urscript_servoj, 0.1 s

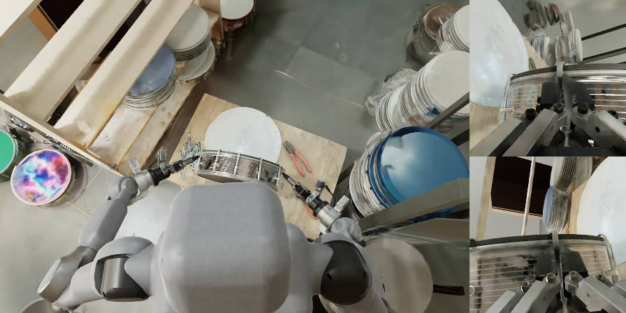R joints -100 61 34 97 79 -21 -36, 332 -187 230, 75 64 -18, 8 -35 -93, 7. L joints 69 -45 -9 -86 -81 28 37, 407 141 233, 48 -84 -23, -22 -37 90, 7. Camera -1 -15 1415, 33 1 -95, -2 -100 -2
servoj([-1.7509, 1.0669, 0.5897, 1.6999, 1.3715, -0.3735, -0.6275]) # right
rq_move(234) # right
servoj([1.2095, -0.7850, -0.1553, -1.5058, -1.4153, 0.4929, 0.6459]) # left
rq_move(235) # left

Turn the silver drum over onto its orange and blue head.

servoj([-1.7618, 1.1274, 0.6124, 1.7624, 1.4757, -0.4206, -0.4888]) # right
rq_move(255) # right
servoj([1.3121, -0.8213, -0.2140, -1.6155, -1.5501, 0.4732, 0.4644]) # left
rq_move(255) # left
